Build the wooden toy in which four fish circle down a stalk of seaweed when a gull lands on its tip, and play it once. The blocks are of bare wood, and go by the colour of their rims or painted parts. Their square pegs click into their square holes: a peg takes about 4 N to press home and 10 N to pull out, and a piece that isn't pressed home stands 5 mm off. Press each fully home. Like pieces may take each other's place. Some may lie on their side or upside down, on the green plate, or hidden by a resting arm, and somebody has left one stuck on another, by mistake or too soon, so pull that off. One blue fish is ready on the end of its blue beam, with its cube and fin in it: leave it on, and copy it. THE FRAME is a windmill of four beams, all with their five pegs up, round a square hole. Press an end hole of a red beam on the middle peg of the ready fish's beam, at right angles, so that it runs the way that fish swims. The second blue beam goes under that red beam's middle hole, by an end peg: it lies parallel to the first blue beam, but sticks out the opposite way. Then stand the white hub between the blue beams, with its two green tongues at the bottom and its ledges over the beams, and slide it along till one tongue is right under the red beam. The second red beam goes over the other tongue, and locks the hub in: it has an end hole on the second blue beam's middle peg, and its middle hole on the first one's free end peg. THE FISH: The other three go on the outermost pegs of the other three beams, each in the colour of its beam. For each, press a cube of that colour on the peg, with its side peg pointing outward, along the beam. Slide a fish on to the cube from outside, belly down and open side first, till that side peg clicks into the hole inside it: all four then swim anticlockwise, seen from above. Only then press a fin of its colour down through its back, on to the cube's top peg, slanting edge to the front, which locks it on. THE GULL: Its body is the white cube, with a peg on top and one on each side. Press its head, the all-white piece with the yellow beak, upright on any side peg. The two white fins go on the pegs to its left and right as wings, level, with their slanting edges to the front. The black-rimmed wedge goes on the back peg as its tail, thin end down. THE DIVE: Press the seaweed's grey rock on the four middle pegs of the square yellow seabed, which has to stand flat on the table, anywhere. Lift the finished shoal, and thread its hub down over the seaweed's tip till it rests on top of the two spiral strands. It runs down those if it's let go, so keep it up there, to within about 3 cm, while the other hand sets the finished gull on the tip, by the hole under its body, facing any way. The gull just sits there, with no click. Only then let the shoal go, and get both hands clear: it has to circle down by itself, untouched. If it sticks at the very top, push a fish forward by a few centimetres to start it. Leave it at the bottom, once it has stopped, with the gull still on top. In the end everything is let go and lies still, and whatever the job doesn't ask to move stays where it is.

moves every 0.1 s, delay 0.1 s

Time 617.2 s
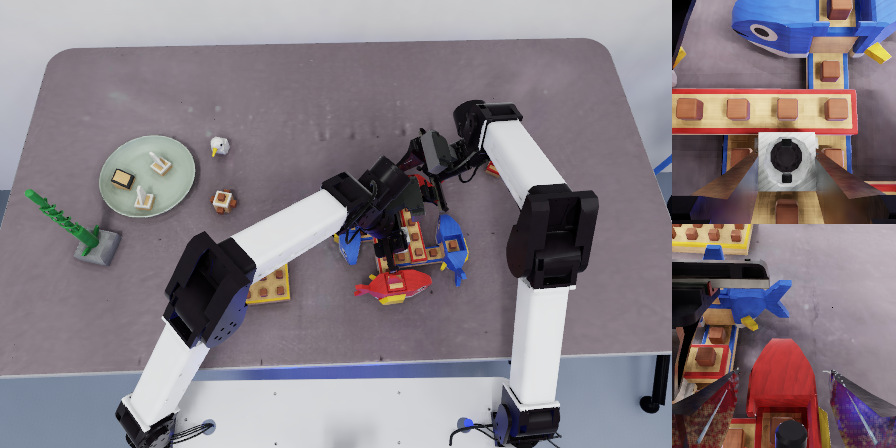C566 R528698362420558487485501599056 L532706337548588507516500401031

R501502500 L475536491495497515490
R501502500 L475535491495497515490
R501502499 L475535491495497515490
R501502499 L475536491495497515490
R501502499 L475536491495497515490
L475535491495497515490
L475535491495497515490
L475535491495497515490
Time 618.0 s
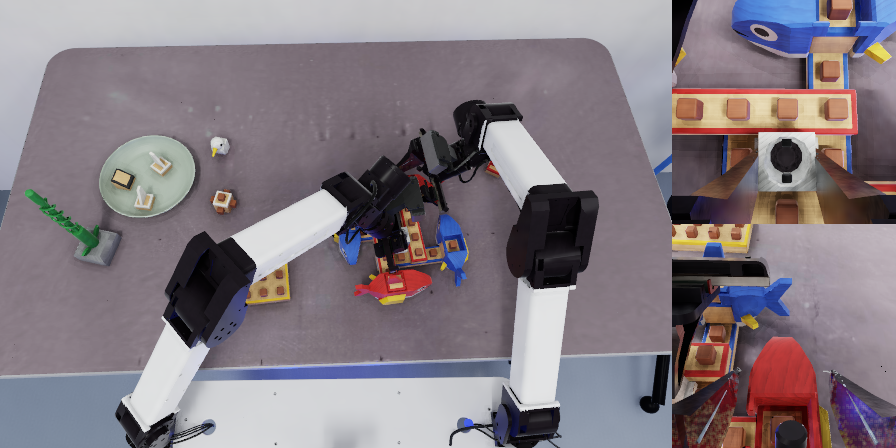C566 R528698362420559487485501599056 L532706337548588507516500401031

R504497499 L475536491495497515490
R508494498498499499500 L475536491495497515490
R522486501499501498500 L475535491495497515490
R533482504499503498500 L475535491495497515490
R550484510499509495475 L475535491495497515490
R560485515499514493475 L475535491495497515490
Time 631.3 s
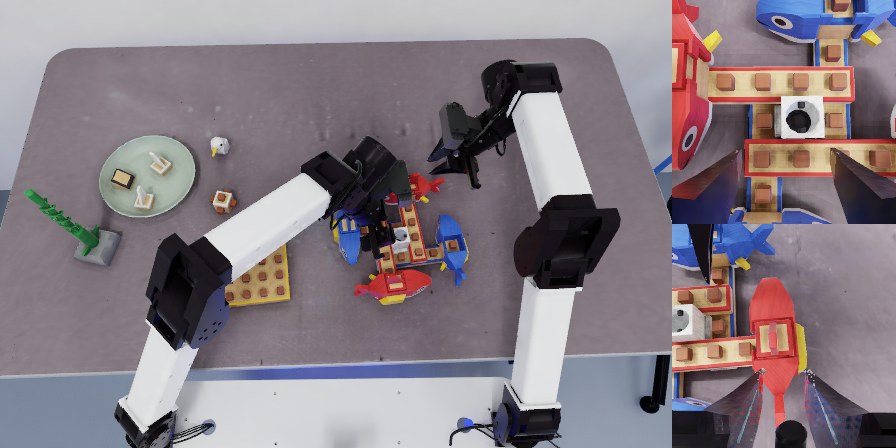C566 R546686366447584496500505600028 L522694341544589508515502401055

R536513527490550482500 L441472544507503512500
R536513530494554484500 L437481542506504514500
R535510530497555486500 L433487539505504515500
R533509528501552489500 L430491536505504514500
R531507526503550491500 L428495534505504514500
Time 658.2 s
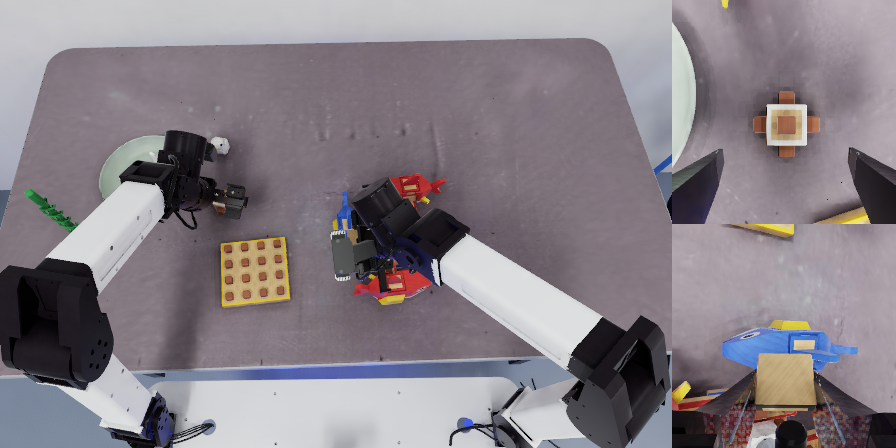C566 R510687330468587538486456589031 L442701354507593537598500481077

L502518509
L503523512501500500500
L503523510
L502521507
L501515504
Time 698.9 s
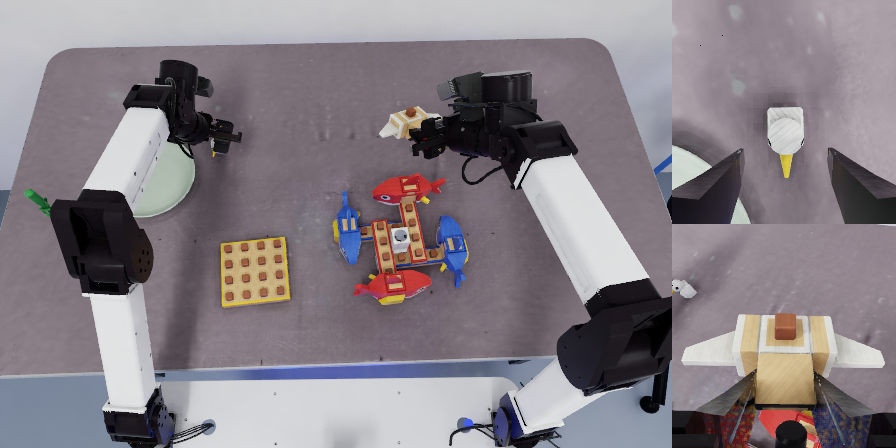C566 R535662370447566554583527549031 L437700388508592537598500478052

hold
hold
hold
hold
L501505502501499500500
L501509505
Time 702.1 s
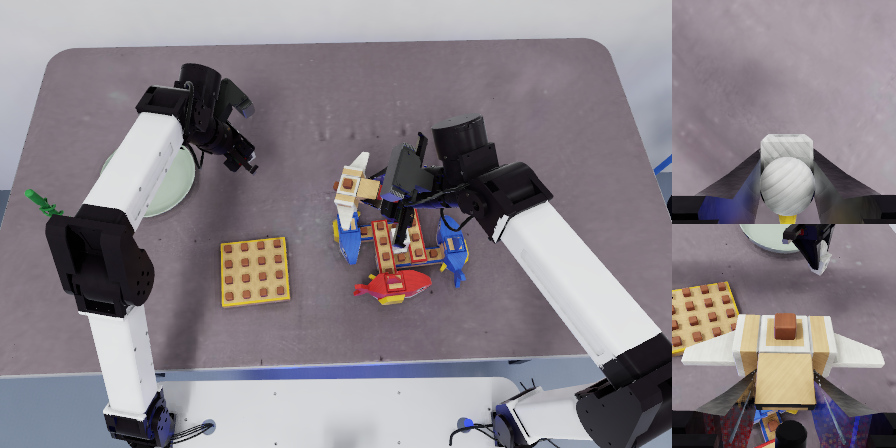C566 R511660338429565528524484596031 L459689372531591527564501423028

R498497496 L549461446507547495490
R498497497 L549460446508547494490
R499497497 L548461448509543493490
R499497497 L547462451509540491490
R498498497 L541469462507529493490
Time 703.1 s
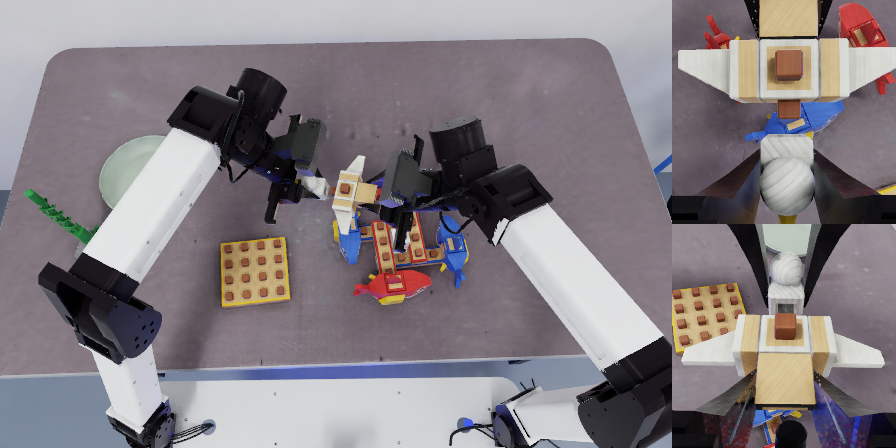C566 R511659337428564527521484596032 L494664341556582503478518404028

L501499497
L500499497
L500498497
L500499497
L501498498
L501498498
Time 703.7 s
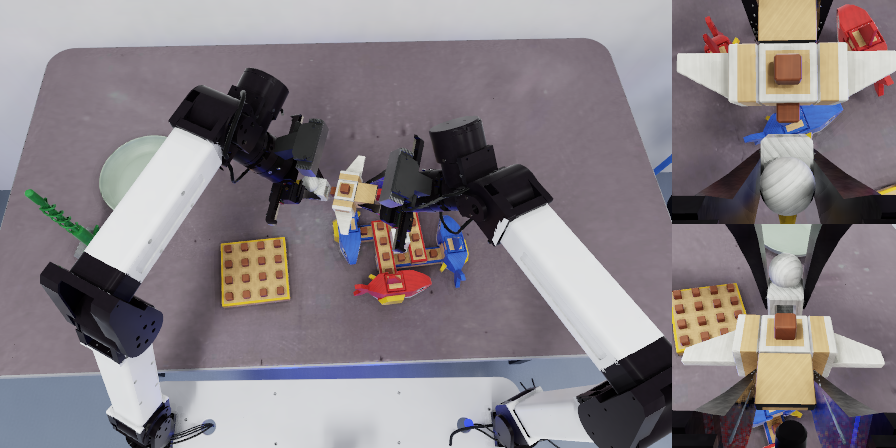C566 R511659337428564527521484596032 L494664341556583502478517404028

L501498498
hold
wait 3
L501501500
L501501499499499500490
L503500499
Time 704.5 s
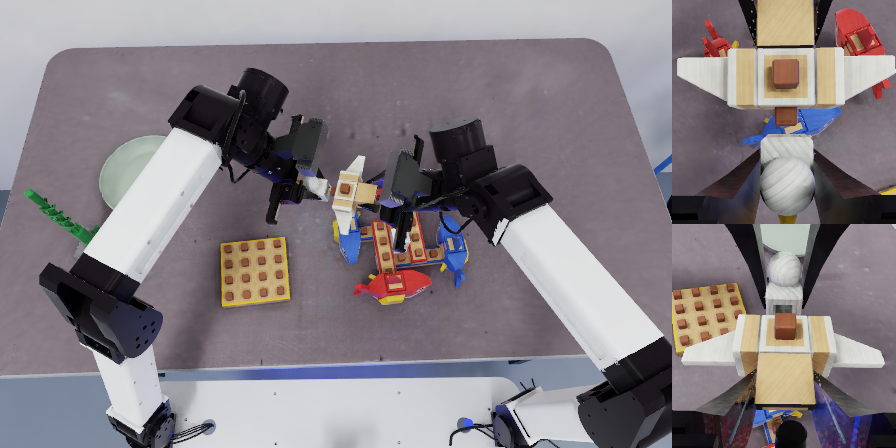C566 R511659337428564527521484596032 L494663340557582502478517404028

L504499499
L505498499
L505499500
L506498500
L507498499
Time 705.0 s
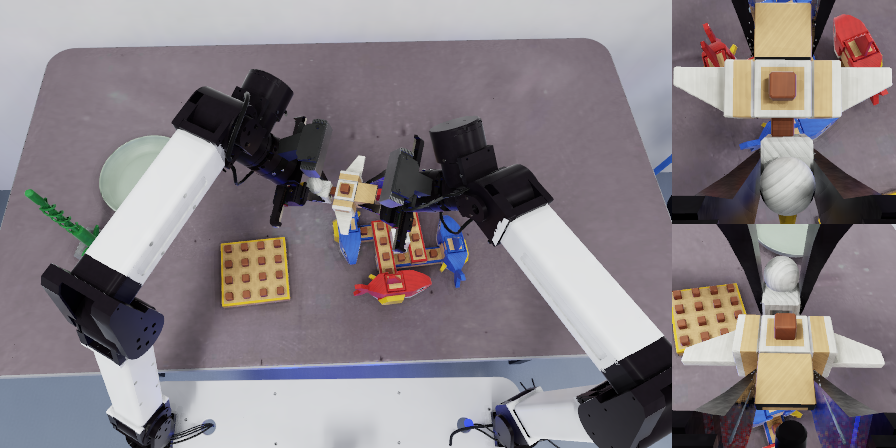C566 R511659337428564527521484596032 L496663339557582501479516403028

R498500499501499501490 L511496496499502498490
R496499499501498501490 L516493493498504495490
R492497498501496502490 L522489490497506491490
R489495497501495503490 L526485487497507488490
R487495495500494505490 L531483482496509486490
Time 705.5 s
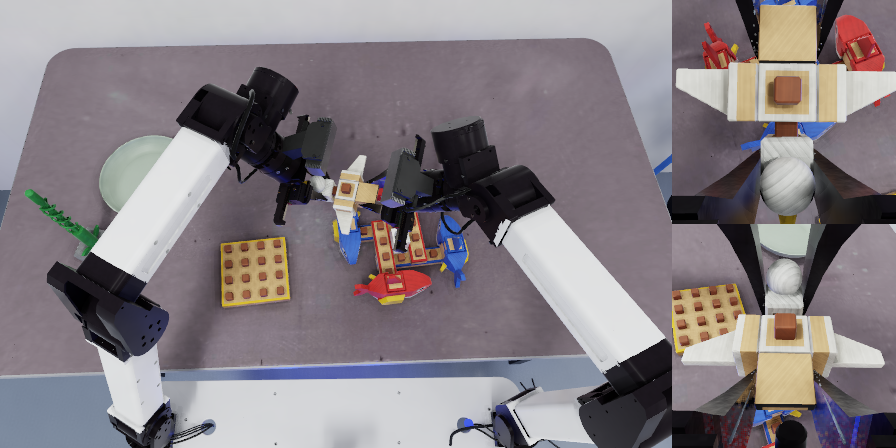C566 R511659336428564527521484596032 L498662339557582501479515403028

R486495495501494505490 L531482482497509485490
R484494495501493506490 L533481481496509484490
R482493494501492506490 L535480480496510483490
R482492494501492506490 L535480480496510483490
R483493494501492507490 L535480480496510483490
R483493494501492507490 L534480480496510483490
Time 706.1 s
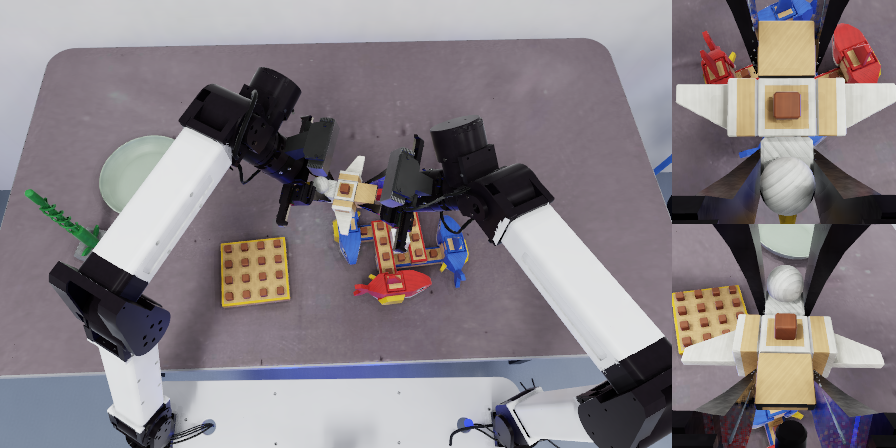C566 R511659336428564526521484597032 L498662339557582500479515403028

R482493494501492507490 L535479480496510483490
R482492494501492507490 L535479480497510483490
R482492494502492507490 L534479480497510483490
R483492494502492507490 L534479480497510483490
R482492494502492507490 L535479480497510483490
R482492494502492507490 L535479480497510483490
R482491494502492507490 L535478480497510483490
R483491494502492507490 L534478480497510483490
R482491494502492507490 L534478480497510483490
R493497497501497503490 L513491492499504494490
R503502501500501498490 L492504504501498504490
R502502501500501499516 L495503503501499503490
R501501501500501499516 L497501502
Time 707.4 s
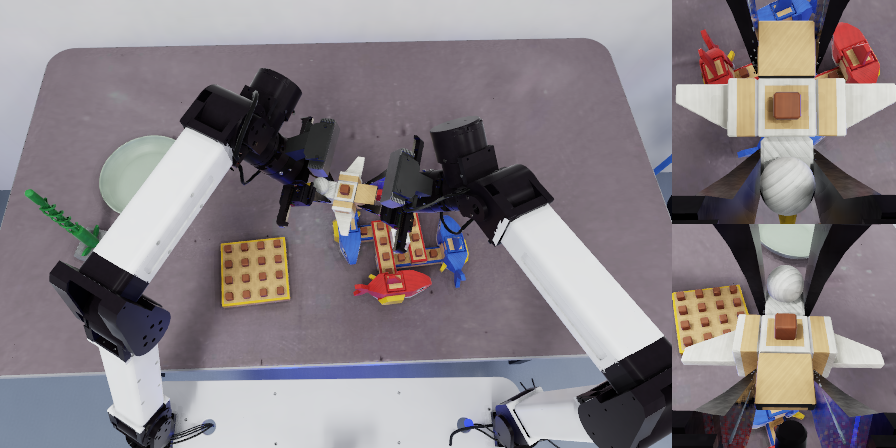C566 R511659336427564525520485597032 L498663338557582500479514403028

R501501501500500499514 L498501501
hold
L500500502
R501502500 L500500502
R501502500 L500500502
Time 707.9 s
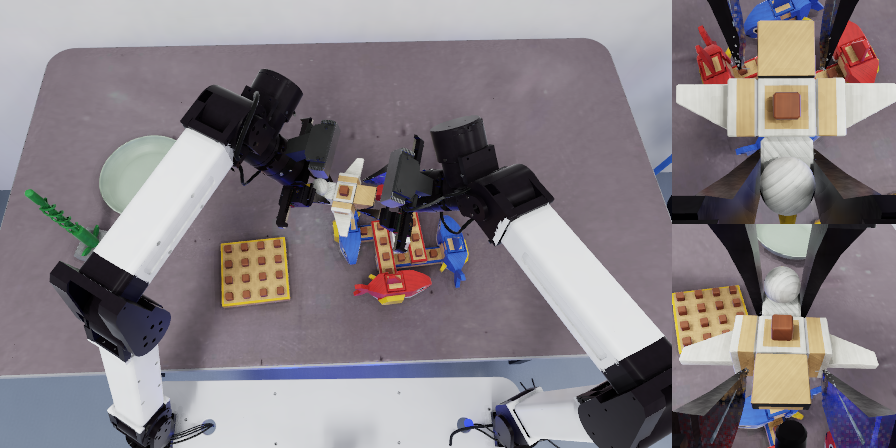C566 R511659336427564526520484597046 L498663338556583500479514403028

R501502500
R501502500
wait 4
R503498498 L493504505500498500490
R507496496 L487508509500496501490
R514488493 L469520518499492503490
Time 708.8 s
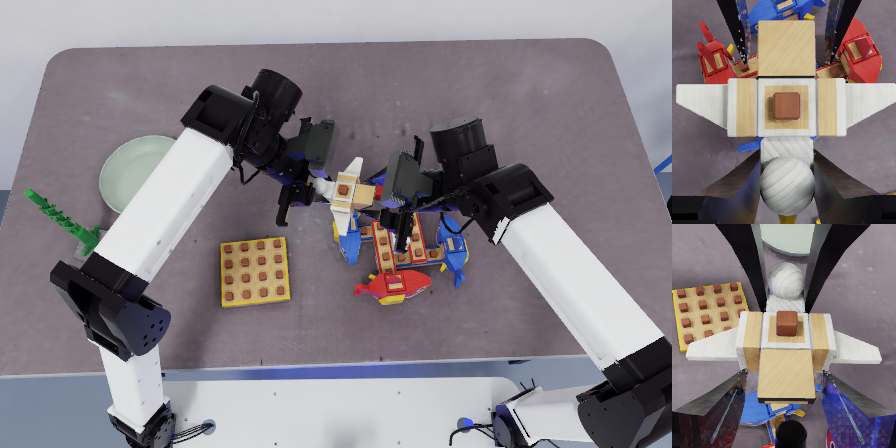C566 R511659336428565525520485597046 L497664339555584501480514403028

R519481491 L456529525499488505490
R517480492 L446536530498486506490
R513484493 L444537532498486506490
R506491495 L444538531497486506490
R501494497 L443541531496485506490
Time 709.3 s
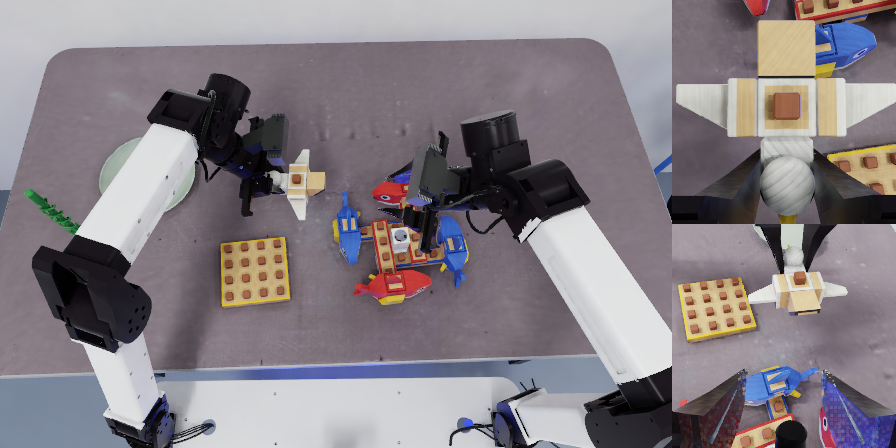C566 R519653334429565526521485597046 L475679351547588507499509400028

R499496498 L443541530495485506490
R499496498 L443540530495486505490
R499497498 L449539527496488505490
R499497498 L454538525497489504490
R499497499 L471535517498493502490
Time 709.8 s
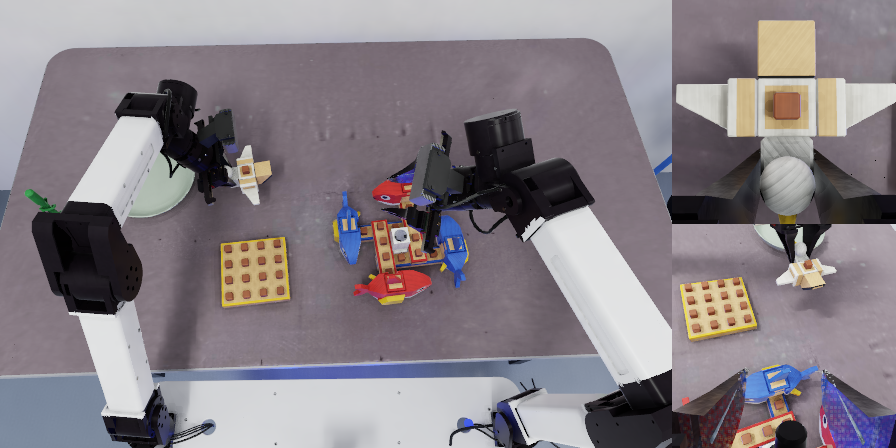C566 R519653334429565525521485597046 L448699365537592510522501402028

R499498499 L483533511499496501490
L494526504
L499522500
L501514499
L500510499499500500490
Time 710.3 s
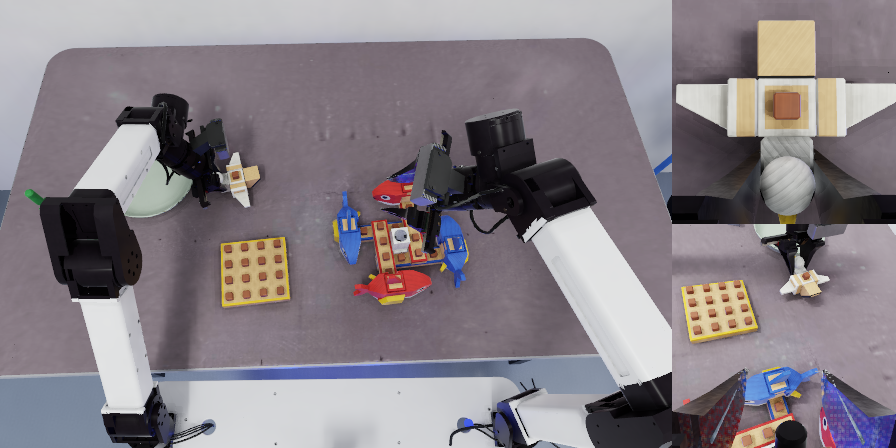C566 R519652334428565525521485597046 L442711368535593510527500404028

L500505499
L500503498
L500501498
L500501499
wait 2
L500500499500500500517
L500500500500500500517
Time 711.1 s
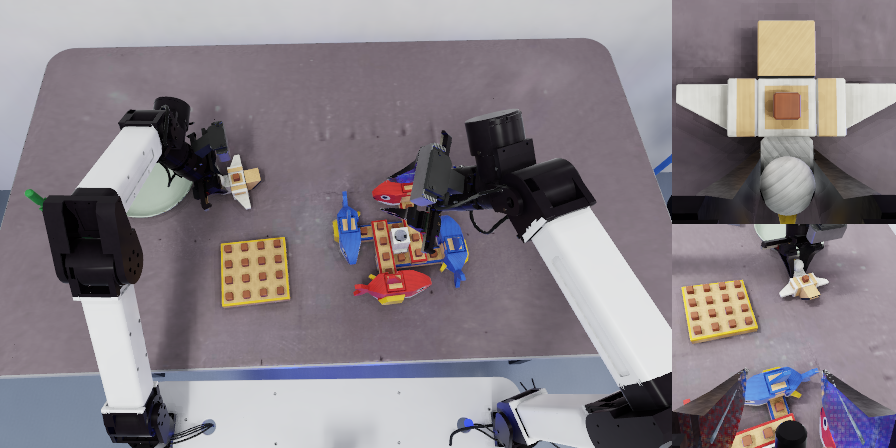C566 R519652334428565525520485597046 L442713368535593510527500404028

L500500500500500500515
hold
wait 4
L498495498
L497490496499500500500
L490474492498500500500
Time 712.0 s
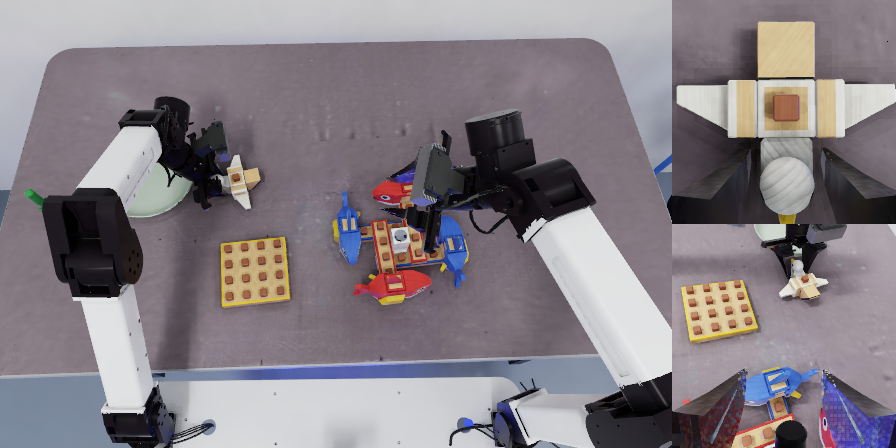C566 R519652334428565525520485597046 L442712368535593510527500404043

L484460490
L476445492499499499500
L472439494500498497500
L459447500503493493500
L448457507505488490500
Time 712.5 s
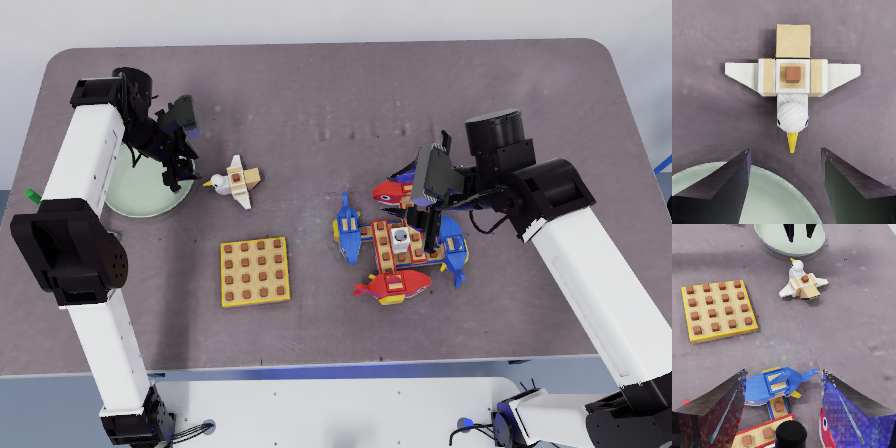C566 R519652334428565525520485597046 L432690368536592512530501405043

L436468511508483488500
L431475511509482487500
L429478507510482487500
L428478503511482488500
L429477496512483490500
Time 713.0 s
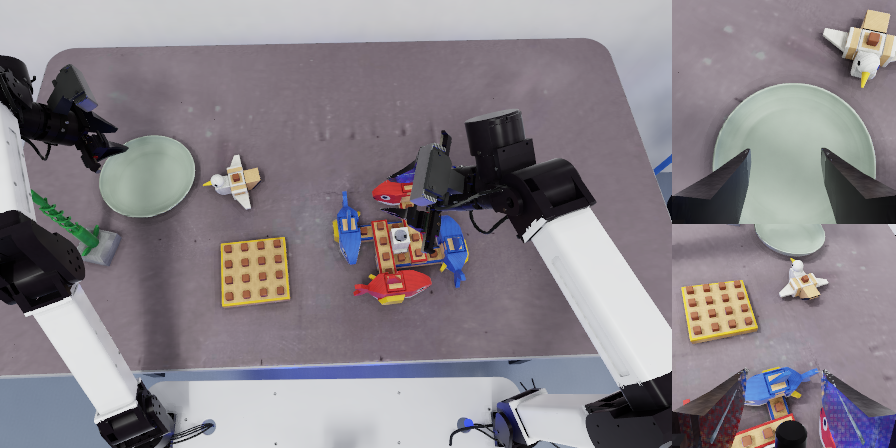C566 R519652334428565525520485597046 L399676372544582538556508418043

L428478492513484491500
L435486483511487492500
L442494475510490494500
L465513461505496494500
L483526450502501495500
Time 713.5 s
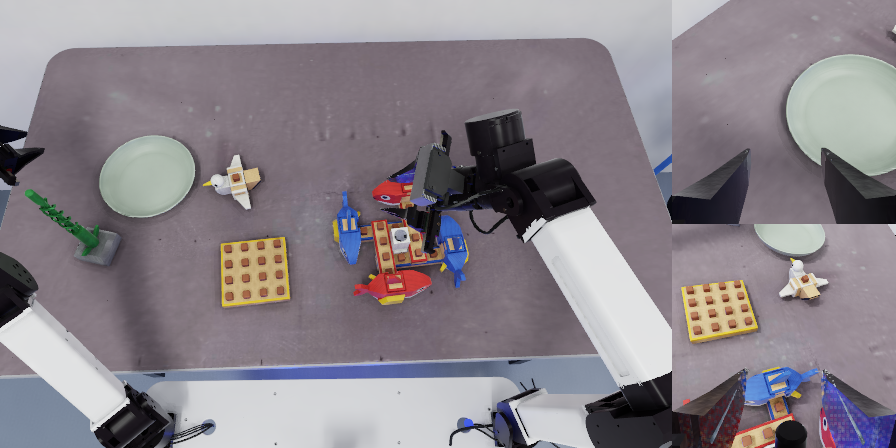C566 R519652334428565525520485597046 L367670364542568560575511435043

L503534442501504495500
L514537439502504495500
L522534442502503495500
L526532447503502495500
L521524463502502496500
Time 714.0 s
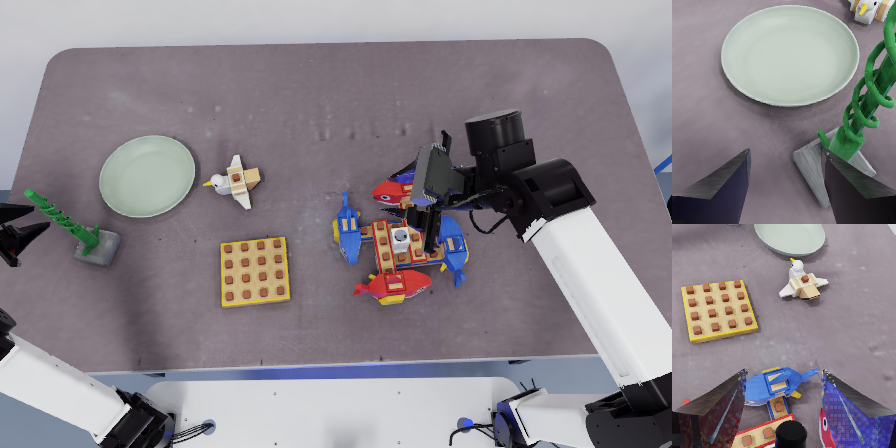C566 R519652334428565525520485597046 L372687335550564558575501434043

L515517477502501497500
L507507490
L503500497
L500497500
L501498500
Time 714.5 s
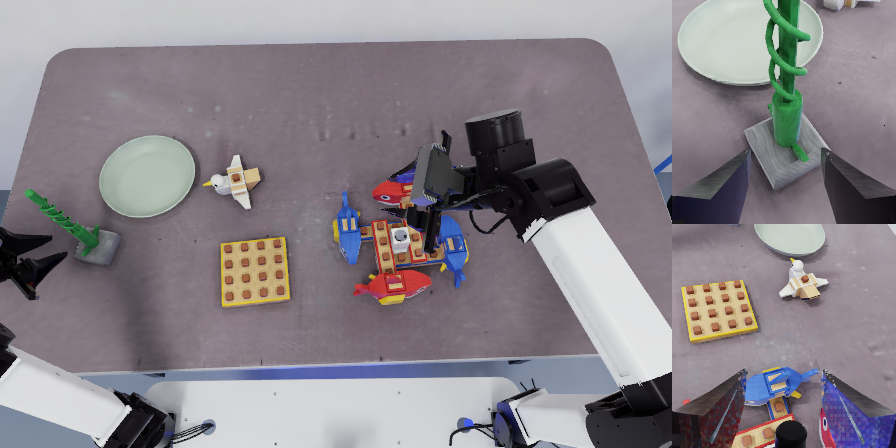C566 R519652334428565525520485597046 L376693327553562558574500433043

L501498500
L501498500
L501498499
hold
hold
hold
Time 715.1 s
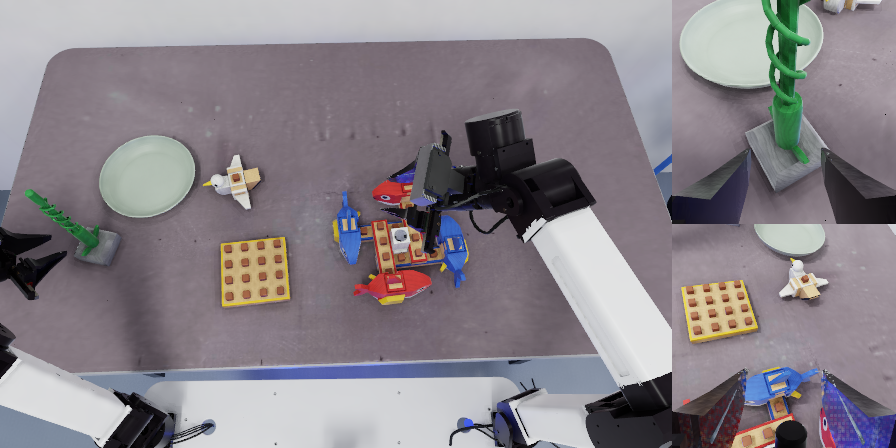C566 R519652334428565525520485597046 L376693327553561559574500433043

hold
hold
L502504504
L504507508
L509512514
L513516518
